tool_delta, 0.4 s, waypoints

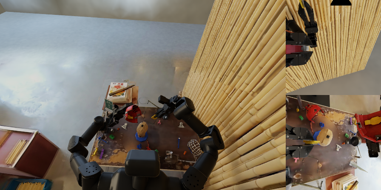R 137 939 602, -50 87 4, 9 0 100, 13. L -64 838 626, 79 -60 14, -59 -80 -12, 17. Camera 1261, 2 75 66, 100 -2 0

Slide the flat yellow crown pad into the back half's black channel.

R638492413504539483487 L500500500500500500483
